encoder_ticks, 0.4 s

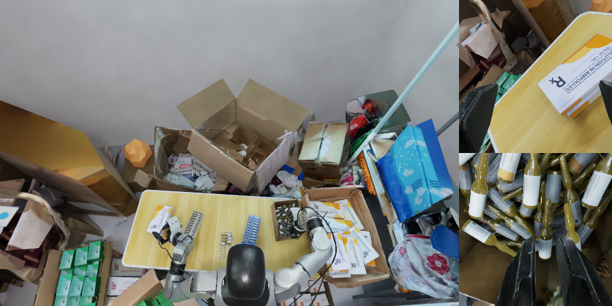R joints -76 -66 81 29 103 73 4, 263 -245 87, -3 12 -99, 12 -98 -13, 14. L joints 2 42 15 -31 -56 59 72, 235 382 144, 46 81 -36, 66 -58 -48, 81. Camera -87 45 1249, 57 3 -82, 5 -100 0
1187,1301,2965,2377,3222,2878,2094,14,2070,2524,2224,1691,1411,2718,2864,81

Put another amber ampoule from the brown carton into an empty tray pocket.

1199,1304,2950,2380,3204,2872,2097,6,2070,2524,2224,1691,1411,2718,2864,82
